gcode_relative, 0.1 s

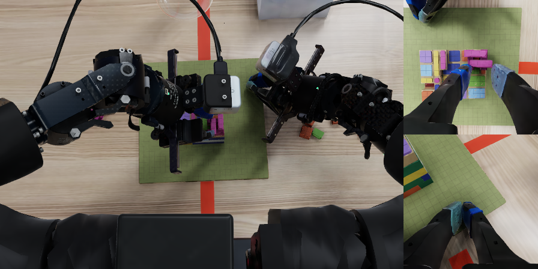R 318 -76 13, 41 68 -61, 85 -52 -1, 0. L 235 -6 69, 0 -51 -86, -100 -1 0, 22. Camera -15 -2 849, 29 1 -96, -3 -100 -1

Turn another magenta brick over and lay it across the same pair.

T2 G91 G1 X0.7 Y-0.2 Z-0.2 A-0.1 B-0.2 C-0.1 S11.7
